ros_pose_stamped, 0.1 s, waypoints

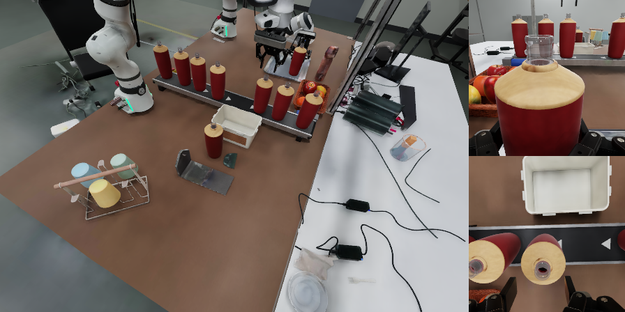R 619 -285 305, 0 0 -100, -100 -4 0, 60. L 663 268 112, 9 -97 -25, -100 -10 0, 78. Camera 835 -1113 772, -22 55 -81, 89 45 6
right_pose: {position: {x: 0.6187, y: -0.2847, z: 0.3046}, orientation: {x: 0.720, y: -0.694, z: -0.001, w: 0.002}}
right_gripper: {position: 0.0602}
left_pose: {position: {x: 0.6635, y: 0.2681, z: 0.1120}, orientation: {x: 0.584, y: -0.530, z: 0.454, w: 0.414}}
left_gripper: {position: 0.0781}

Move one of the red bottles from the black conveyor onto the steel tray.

right_pose: {position: {x: 0.6179, y: -0.2841, z: 0.3039}, orientation: {x: 0.720, y: -0.694, z: 0.001, w: 0.002}}
right_gripper: {position: 0.0596}
left_pose: {position: {x: 0.6628, y: 0.2686, z: 0.1093}, orientation: {x: 0.588, y: -0.531, z: 0.451, w: 0.411}}
left_gripper: {position: 0.0382}
